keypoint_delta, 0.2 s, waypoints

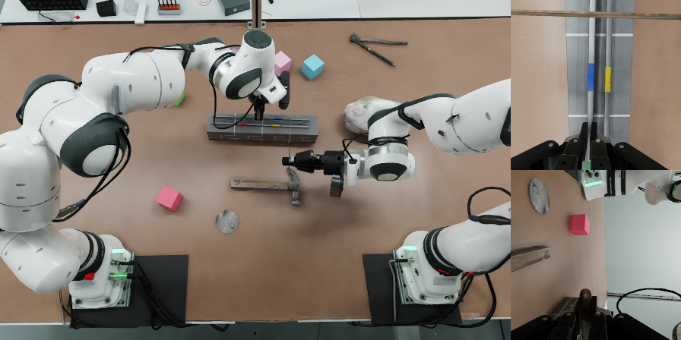R 91 875 353, -98 19 11, -19 -98 2, 12. L 10 934 550, 2 100 -4, -7 -3 -100, 7. Camera 1037, -1 94 35, 100 1 0

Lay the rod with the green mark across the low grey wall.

R500500500498488500502512500 L505513501495501516493499503
